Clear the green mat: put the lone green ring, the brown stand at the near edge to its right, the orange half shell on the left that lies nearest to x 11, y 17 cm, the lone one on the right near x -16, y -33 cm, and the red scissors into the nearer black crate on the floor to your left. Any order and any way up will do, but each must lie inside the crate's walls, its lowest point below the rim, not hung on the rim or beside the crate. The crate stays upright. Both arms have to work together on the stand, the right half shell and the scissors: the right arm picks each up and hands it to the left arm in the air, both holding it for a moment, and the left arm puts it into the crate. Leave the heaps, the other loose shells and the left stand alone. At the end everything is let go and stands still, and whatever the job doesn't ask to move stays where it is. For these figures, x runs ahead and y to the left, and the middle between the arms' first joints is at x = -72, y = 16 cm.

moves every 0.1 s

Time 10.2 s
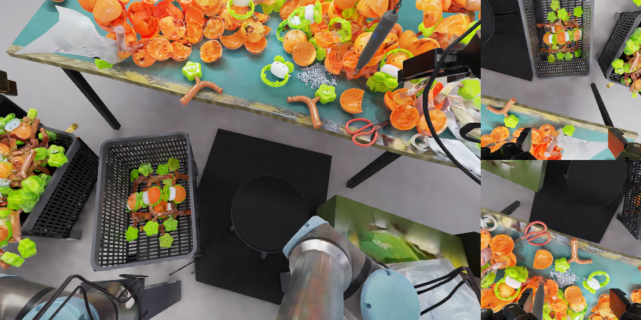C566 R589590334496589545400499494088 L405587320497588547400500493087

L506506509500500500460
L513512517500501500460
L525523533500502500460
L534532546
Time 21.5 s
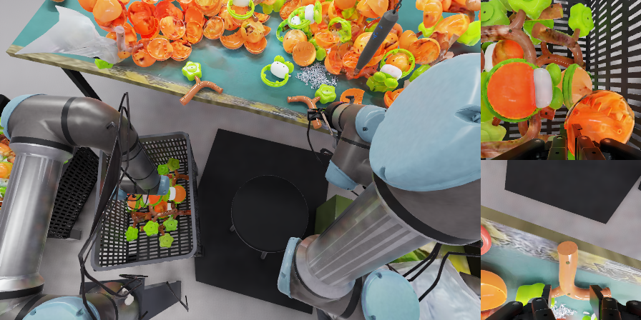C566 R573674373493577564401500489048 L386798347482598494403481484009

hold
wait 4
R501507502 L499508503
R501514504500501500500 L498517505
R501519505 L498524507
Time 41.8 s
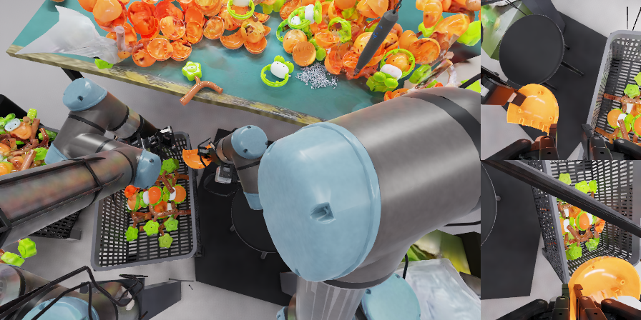C566 R484697339462589526408461502008 L455683337536593501414534462031

R495503498 L506499499
R498501499 L503500499
hold
hold
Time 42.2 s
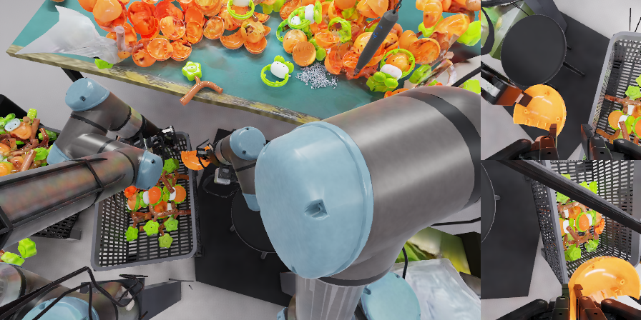C566 R483697339462589526408461501008 L456683337536593501415534460031

hold
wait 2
L506508497497498501500
L512516494493496501500
L516523492491494502500
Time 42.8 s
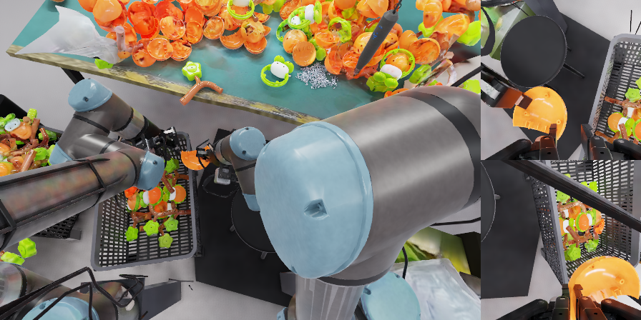C566 R483697339462589526408461501008 L457685336536593500415533458031

L518528491491494502500
L517529492492495502500
L516529494494496501500
L513527496496498501500
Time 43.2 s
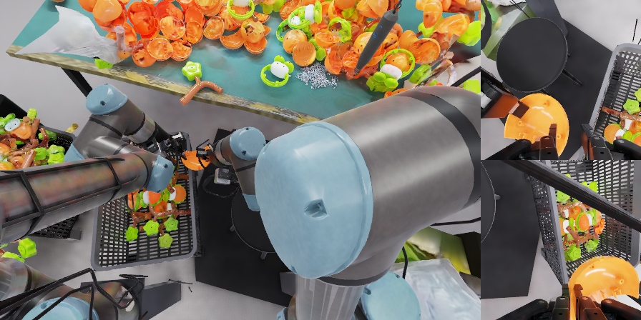C566 R483697339462589526408461501007 L461691334535594495417529453031

L511525497
L508519498499499500468
L505513498500500500468
L503508499500500500468
